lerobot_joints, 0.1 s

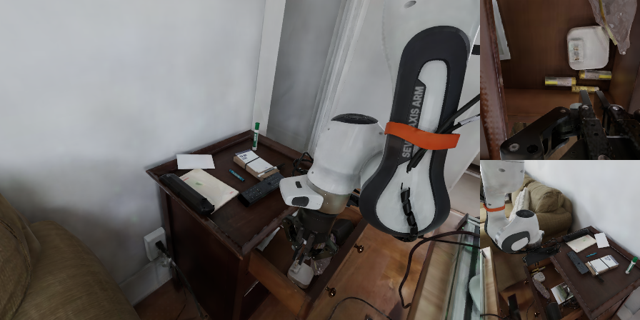R joints 1 33 6 -158 -13 192 -73, 329 93 258, 0 11 -99, -100 -2 0, 12. Camera 217 459 732, 57 -63 -53, -71 -70 8
{"j1.pos": 0.7, "j2.pos": 33.1, "j3.pos": 6.4, "j4.pos": -157.8, "j5.pos": -12.7, "j6.pos": 192.4, "j7.pos": -72.5, "grip.pos": 13}

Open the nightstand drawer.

{"j1.pos": 10.9, "j2.pos": 41.1, "j3.pos": 1.4, "j4.pos": -155.2, "j5.pos": -7.1, "j6.pos": 197.5, "j7.pos": -70.8, "grip.pos": 14}
